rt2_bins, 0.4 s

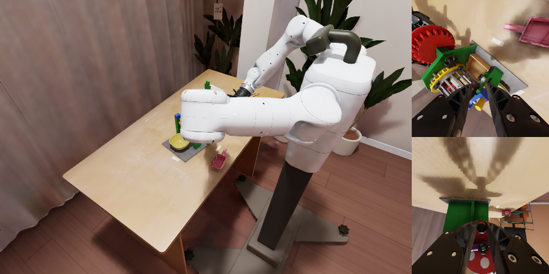R 411 -125 88, 15 85 -50, -99 17 0, 16. L 411 85 152, 49 -34 -80, -30 79 -53, 28. Camera -54 745 856, 41 -59 -69, -82 -57 0

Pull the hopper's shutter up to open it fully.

0 119 130 128 128 128 128 255 128 128 128 128 128 128 171
